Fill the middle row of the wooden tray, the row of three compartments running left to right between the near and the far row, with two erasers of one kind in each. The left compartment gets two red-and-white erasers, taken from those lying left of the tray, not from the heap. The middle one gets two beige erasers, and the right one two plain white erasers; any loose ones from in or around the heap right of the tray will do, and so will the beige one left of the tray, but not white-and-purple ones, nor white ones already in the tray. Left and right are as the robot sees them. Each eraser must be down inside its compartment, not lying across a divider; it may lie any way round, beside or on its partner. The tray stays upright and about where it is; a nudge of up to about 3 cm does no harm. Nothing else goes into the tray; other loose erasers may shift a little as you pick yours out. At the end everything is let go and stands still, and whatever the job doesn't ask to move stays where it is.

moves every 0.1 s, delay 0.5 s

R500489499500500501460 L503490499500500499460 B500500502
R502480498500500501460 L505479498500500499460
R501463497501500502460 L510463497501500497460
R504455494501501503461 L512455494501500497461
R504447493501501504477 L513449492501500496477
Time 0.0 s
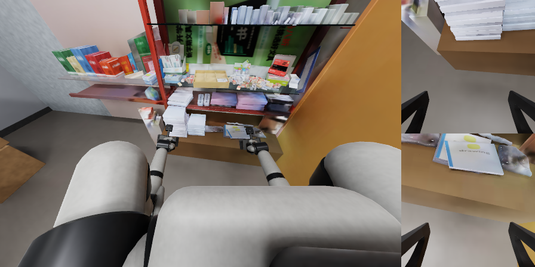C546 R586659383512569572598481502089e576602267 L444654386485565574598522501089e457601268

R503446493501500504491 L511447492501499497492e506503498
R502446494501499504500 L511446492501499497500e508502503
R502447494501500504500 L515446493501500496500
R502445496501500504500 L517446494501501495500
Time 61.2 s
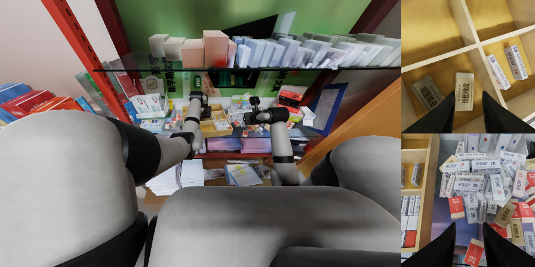C546 R572608383492567574599500511030e578601274 L515619407533581549594476476030e489576303

L503493493502502497500
L505496497501502498500
L505499498
L505499498
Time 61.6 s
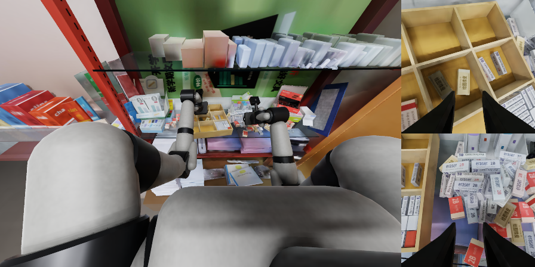C546 R572608383492567574599500511030e578601274 L508608400538570561593472475030e485587295

L505499498
L505499499
L503499499
L502499500
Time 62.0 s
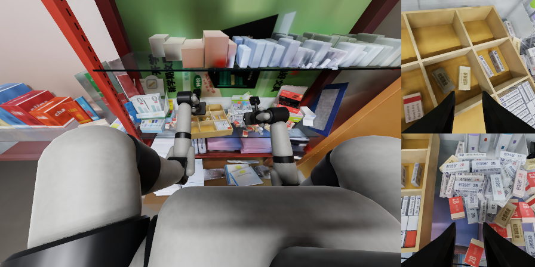C546 R572608383492567574599500511030e578601274 L508607399539568562592471474030e484590293

hold
hold
hold
hold
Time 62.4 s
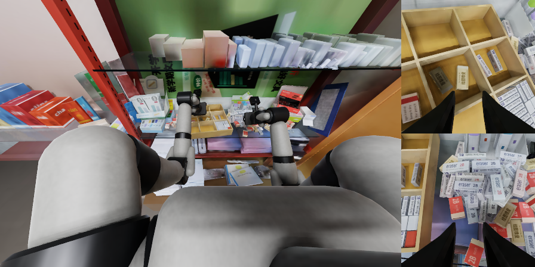C546 R572608383492567574599500511030e578601274 L509607398540568561592470473030e484590293

hold
hold
hold
hold
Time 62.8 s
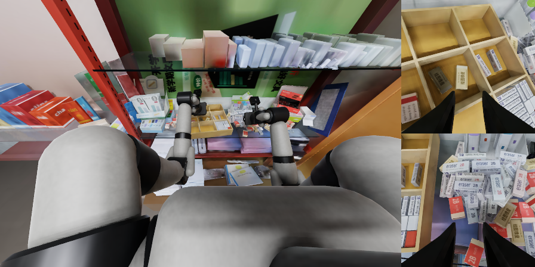C546 R572608383492567574599500511030e578601274 L509607398540568561591470473030e484590292

hold
hold
hold
hold
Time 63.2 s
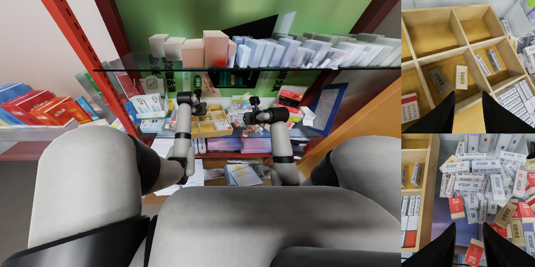C546 R572608383492567574599500511030e578601274 L509607398541568561591470472030e484590292

hold
hold
hold
hold
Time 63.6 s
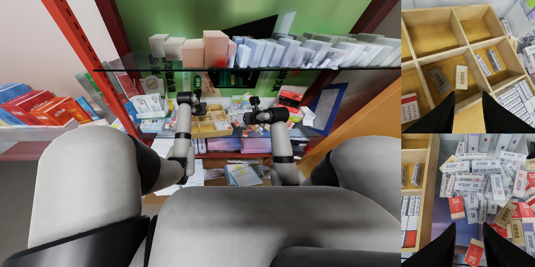C546 R572608383492567574599500511030e578601274 L509607398541568561591470472030e484590292

done
